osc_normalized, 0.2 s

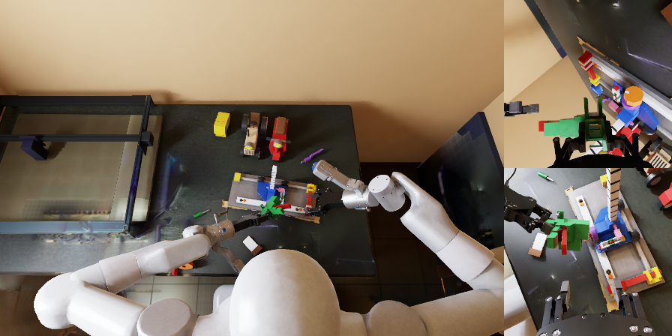R 377 -136 194, 17 62 -77, 88 -44 -16, 54. L 356 17 126, 44 -79 -43, 29 58 -76, 23. Camera 36 52 1191, 42 0 -91, 0 -100 0

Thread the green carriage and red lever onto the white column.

[0.032, -0.176, -0.039, -0.076, 0.042, -0.107, -0.54, 0.086, -0.134, -0.004, 0.105, -0.066, -0.072, 1.00]
